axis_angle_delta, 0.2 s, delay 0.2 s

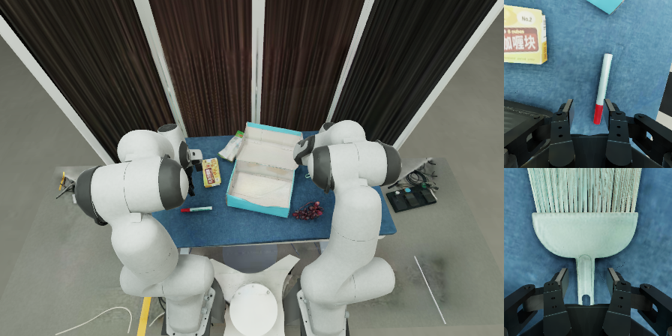R 552 -284 22, 0 -1 -100, -92 -38 0, 46. L 401 289 102, -25 -11 -96, -93 -26 27, 36. Camera -149 8 1164, 53 2 -85, 2 -100 0

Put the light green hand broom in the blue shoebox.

right position: 0.2 0.0 -0.1; rotation: 0.43 -0.75 0.50 0.2; gripper: 4.6
left position: -3.5 -1.2 -0.5; rotation: 0.16 0.36 -0.92 11.5
